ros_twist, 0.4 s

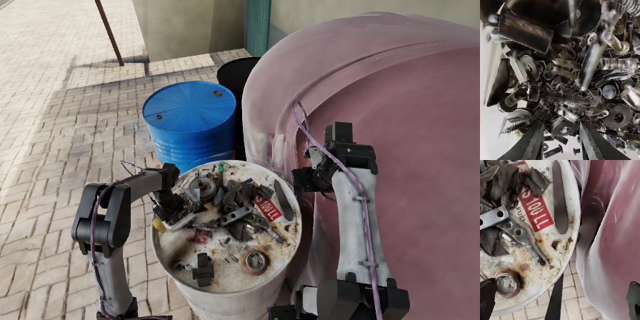R 272 -289 298, 44 3 -90, 2 -100 -2, 90. L 352 168 35, -3 -4 -100, 67 -75 1, 26. Camera -128 -63 834, 70 -4 -72, -7 -100 -2

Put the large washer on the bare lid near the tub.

right_twist: {linear: {x: 0.000, y: 0.000, z: 0.000}, angular: {x: 0.00, y: 0.00, z: 0.00}}
right_gripper: {position: 0.090}
left_twist: {linear: {x: -0.003, y: -0.001, z: 0.002}, angular: {x: 0.00, y: -0.01, z: 0.00}}
left_gripper: {position: 0.020}
